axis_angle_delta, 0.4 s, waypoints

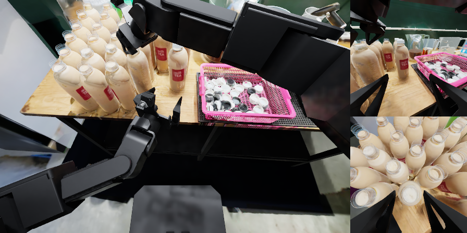R 655 160 220, 38 49 -79, 79 -62 -1, 60. L 496 48 160, 92 -39 1, -39 -92 -1, 90. Base. Camera 218 23 508, 50 -1 -86, 0 -100 1

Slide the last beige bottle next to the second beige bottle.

right position: 0.0 0.0 0.0; rotation: 0.20 0.20 0.96 0.1; gripper: 2.1
left position: 0.0 0.0 0.0; gripper: 9.2
base: 0.0 0.0 0.0
